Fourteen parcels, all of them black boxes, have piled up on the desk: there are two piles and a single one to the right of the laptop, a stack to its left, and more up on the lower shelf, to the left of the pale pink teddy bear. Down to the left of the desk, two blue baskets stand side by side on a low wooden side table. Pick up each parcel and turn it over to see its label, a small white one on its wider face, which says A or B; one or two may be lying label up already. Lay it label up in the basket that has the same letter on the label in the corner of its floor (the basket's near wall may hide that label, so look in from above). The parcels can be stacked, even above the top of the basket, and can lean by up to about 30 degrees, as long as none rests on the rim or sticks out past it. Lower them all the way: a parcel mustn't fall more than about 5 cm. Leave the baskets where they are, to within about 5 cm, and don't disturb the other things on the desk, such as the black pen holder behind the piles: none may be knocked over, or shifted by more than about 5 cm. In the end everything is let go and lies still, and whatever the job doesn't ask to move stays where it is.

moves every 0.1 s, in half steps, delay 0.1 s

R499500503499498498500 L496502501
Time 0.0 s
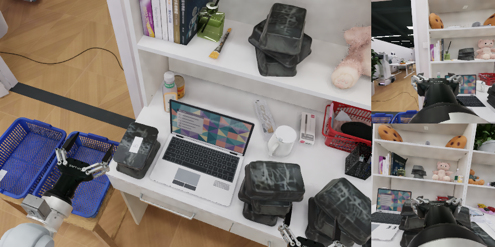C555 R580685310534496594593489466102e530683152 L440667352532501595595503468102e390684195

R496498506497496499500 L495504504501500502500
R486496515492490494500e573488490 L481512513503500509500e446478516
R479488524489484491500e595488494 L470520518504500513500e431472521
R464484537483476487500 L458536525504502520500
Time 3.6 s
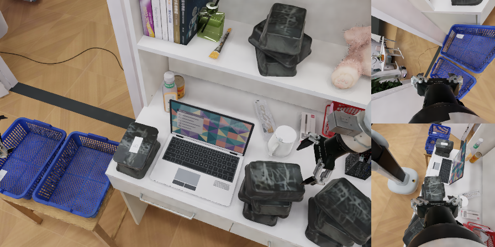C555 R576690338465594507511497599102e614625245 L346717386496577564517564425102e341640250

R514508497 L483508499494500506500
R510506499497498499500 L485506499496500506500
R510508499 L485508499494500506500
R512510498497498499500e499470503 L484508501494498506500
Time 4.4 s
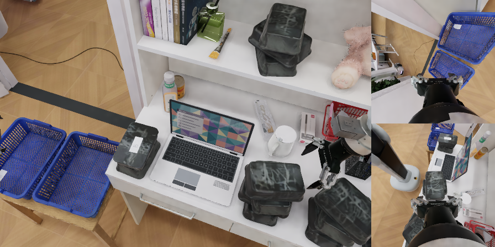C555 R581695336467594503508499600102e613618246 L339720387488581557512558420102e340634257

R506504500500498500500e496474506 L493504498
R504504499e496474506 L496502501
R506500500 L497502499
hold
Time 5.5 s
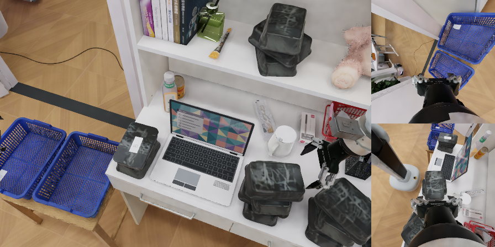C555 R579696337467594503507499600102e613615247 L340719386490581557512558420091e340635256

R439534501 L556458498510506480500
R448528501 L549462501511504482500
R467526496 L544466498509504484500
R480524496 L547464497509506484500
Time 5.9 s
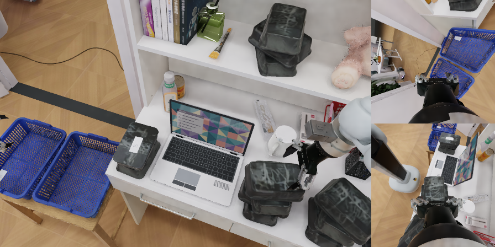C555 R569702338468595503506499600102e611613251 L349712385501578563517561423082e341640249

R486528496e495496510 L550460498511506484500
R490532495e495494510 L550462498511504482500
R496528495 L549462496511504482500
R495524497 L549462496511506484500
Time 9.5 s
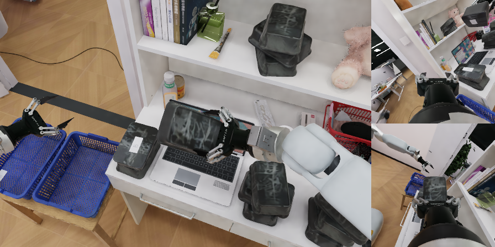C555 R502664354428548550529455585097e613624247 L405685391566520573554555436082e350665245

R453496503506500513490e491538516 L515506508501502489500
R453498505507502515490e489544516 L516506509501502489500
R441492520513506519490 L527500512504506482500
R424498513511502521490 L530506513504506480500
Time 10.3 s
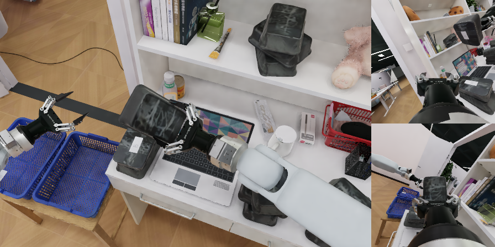C555 R477660362423518561547452574097e605640259 L416685395574499568561544434082e356673254

R465496510504502511490 L515502508501504491500
R472496510506502511490 L511502507501502491500
R475496508505502509490 L512504504502502493500e523526507
R481500506503502508490 L509504503502502493500e521524506
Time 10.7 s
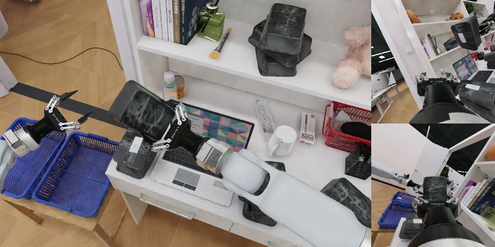C555 R470660364423509563553453571097e601647263 L420685397575493565562541433082e360677257

R483498506504502505490 L506498504502500493500
R488500502 L504500505
R488498502501500504490 L507502502
R487498504502500506490 L507500502501502496500
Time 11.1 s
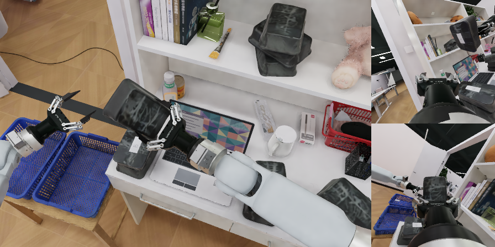C555 R467659365424506564555453569097e598650264 L421685397575491565563540433082e362680258

R485500505504500505490 L509500503e520520508
R491500503 L505502503e518518504
R496502499
hold
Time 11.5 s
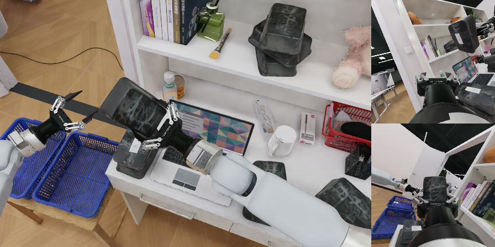C555 R465659366423503564556454569097e597651266 L422685398576489565563539433082e365682258

hold
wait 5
L503498497499500496500
L506496494
L522484472491502491500
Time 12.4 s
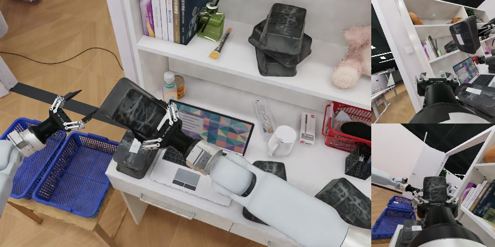C555 R465659366424503564556454569097e597651265 L422685398575488565564538433082e365683257

L533472453484502484500
L538470449489502485500
L538468449489502485500
L539466447486502484500
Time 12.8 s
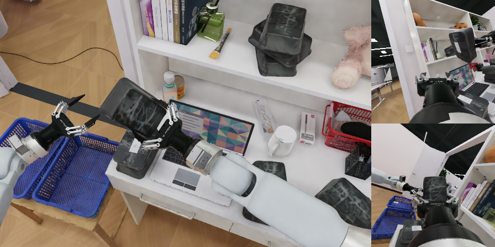C555 R465659366424503564556454569097e597651265 L427681390574487566567524430082e364683249

L542462444486504484500
L544462443484504484500
L542462444484502484500
L544464443486502484500
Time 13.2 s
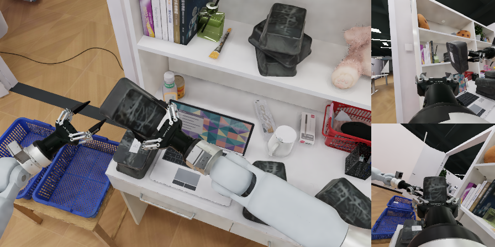C555 R465659366424503564556454569097e597651265 L435674379573487567568507427082e364683239

L544464443485504482500
L542462442485504482500
L540464444486502484500
L542464444484502484500
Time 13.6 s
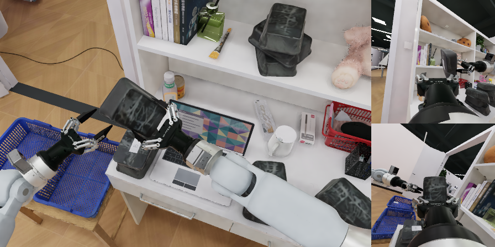C555 R465659366424503564556454569097e597651265 L442668368572485567567489426082e366683229

L542462442484502482500
L540462444486502484500e524506452
L554466471489504487500e523516488
L565466499492502488500
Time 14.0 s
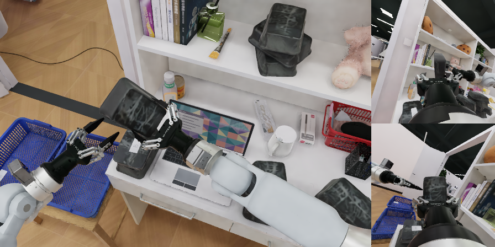C555 R465659366424503564556454569097e597651265 L450662358571485569564473428082e369683221

L546478504496502493500
L535486511
L535492530
L529494524
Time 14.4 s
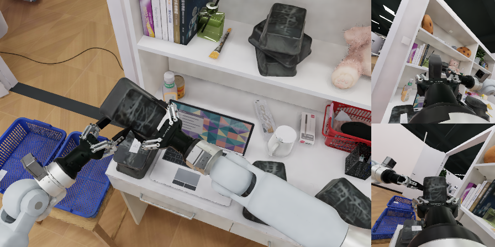C555 R465659366424503564556454569097e597651265 L459658361571484569562468429082e372687225

L515498512
L506502504500500500460
L504502501500500500460
L502502499500500500460
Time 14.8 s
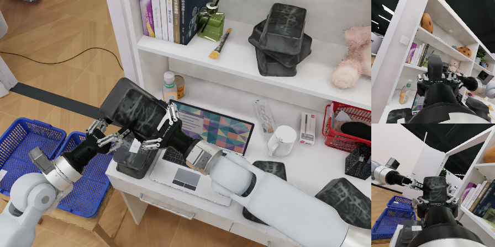C555 R465659366424503564556454569097e597651265 L462657363571484569562468429062e372689230

L505500496500502500460
L506498494500502500460
L506498494500502500460
L506498494500502500460
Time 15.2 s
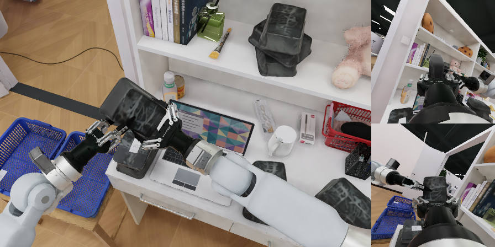C555 R465659366424503564556454569097e597651265 L461658364570484569563468429049e372689230

R500500500500500500514 L505498496
R502498499500500500506 L505498496
R511494488500500500505 L496504506
R520492478 L482508521
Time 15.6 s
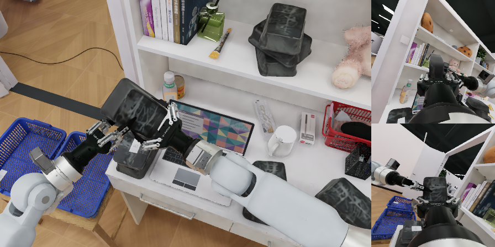C555 R465659365423502564556454569101e598651265 L462658363571484568562468428049e372689230

R544496473494502500500 L463524535505498509490
R559500468489504499500 L453532543509496516490
R554500473493504498500 L456532540506494513490
R553508482489502497500 L461532530510496518490
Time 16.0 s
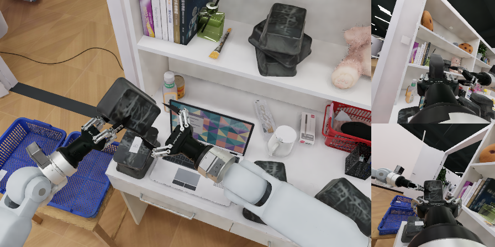C555 R474658359424505565557457570101e604649256 L456663370572487568565475428049e369687234

R562520490482504497500 L461536523516496524490
R573524497482506497500e527496447 L456542525517494526490
R570526494482504497500e523498448 L460546524515494527490
R572530495480506498500 L458542525515494527490
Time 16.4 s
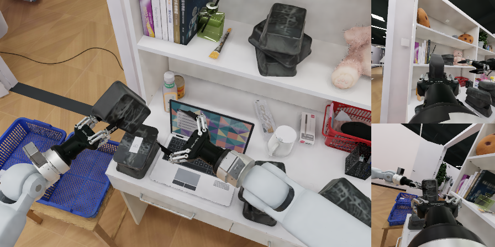C555 R485662357425514565558464573101e609646248 L450670373572491568568495427049e366684235

R572528495480506496500 L457540523515494527490
R572528495480506496500 L458542525515494527490
R573524497482506497500 L460542524515494527490
R575526498482506497500 L459542522515494527490
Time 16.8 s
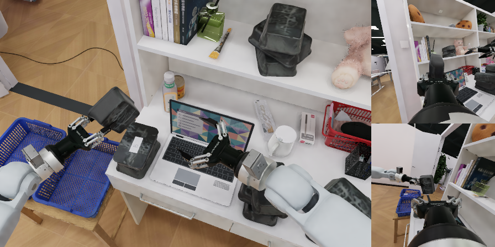C555 R498668355428524564559474576101e613643239 L442678377571497570569517430049e363681237

R578526499480508496500 L461544522515494527490
R578526499480508496500e509494463 L461544522515494527490
R575524498482506497500e508496466 L461542522517496526490
R575528496480506498500 L459542522517496526490
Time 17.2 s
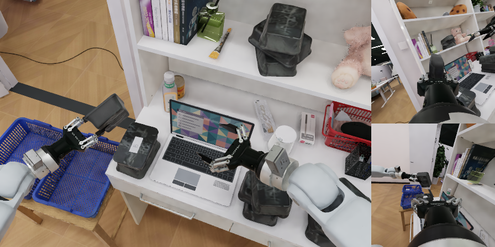C555 R512673353430535563561484577101e615640232 L435687381569503572566539436049e361679238

R577530496480506496500 L458544525515494527490
R577520491484506495500 L461540522515494527490
R578516487485508494500 L462540519515494527490
R575514479487508494500 L465544514509492527490
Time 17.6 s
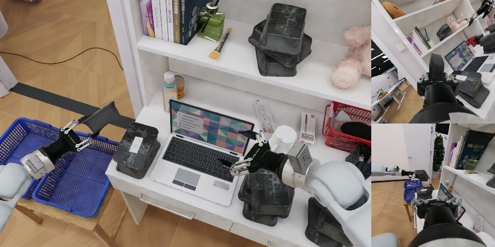C555 R526678351433545559563492577101e617638226 L428697385566508575557559443049e360678239

R571512474489506493500 L467546509504490526490
R573512471491506491500 L472548503503490527490
R573510473491506491500 L474550498503490527490
R573510471491506492500 L476550497501490527490
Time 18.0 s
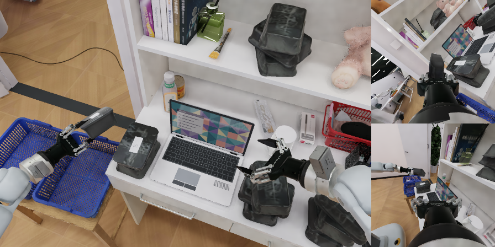C555 R539680345438553558566495575101e618634218 L421707386558518580547572449049e359677238

R573510471491506492500 L476550497500488525490
R575512471489506491500 L475548496500488525490
R573510473489506491500 L475550496500488525490
R573510473491506492500 L475550496501488527490
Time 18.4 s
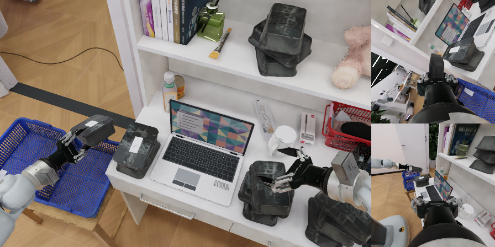C555 R553682339442560555567496574101e619630211 L415718386546529584535581453049e359677235

R573510471491506492500 L477550495501488527490
R574510469489506491500 L479550494500490525490
R575508471489506491500 L478550497500490525490
R573508471491508492500 L476550497498488526490
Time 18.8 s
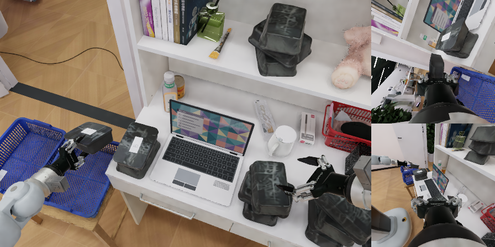C555 R566685333448567552569497573101e618628205 L410729385532537587521587455049e359677235

R573510471491508492500 L474550498500488525490
R572510470489506493500 L476550497501488527490
R573508471489506493500 L473556496499488528490
R575508471491508492500 L476552497500490525490
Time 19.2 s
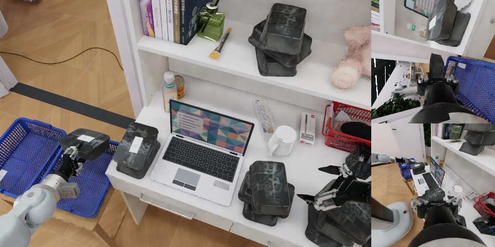C555 R579687326453574549571498571101e618626200 L404740384515543589507589456049e361679236

R574508469491508492500 L474552498500488525490e523528507
R573510467489506493500 L476556497499488523490e530532507
R572508470489506493500 L480558498499490522490
R573508471491508492500 L477556499501492521490
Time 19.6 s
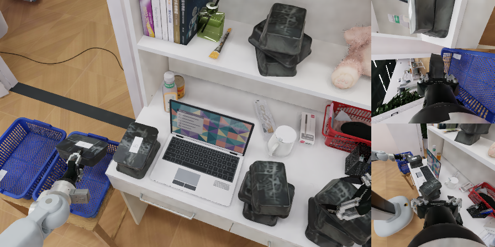C555 R593689320459579545573499568101e617625197 L400751383500545590494589456049e365684238

R572508470491508492500 L484556503500496513490
R571510468489506493500 L489562504e542536501
R572508470489506493500 L489560506501498504490e546538497
R572508470491506492500 L487562504
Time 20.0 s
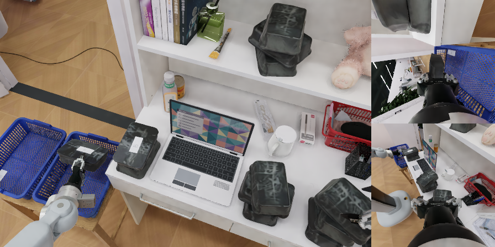C555 R607691314465585540575500566101e617625196 L398763384494544590487589456049e372690240

R564508472491506492500 L489556506
R557508475494506494500 L493550504
R544504481495504497500 L493540504
R537508484495504497500 L495532504
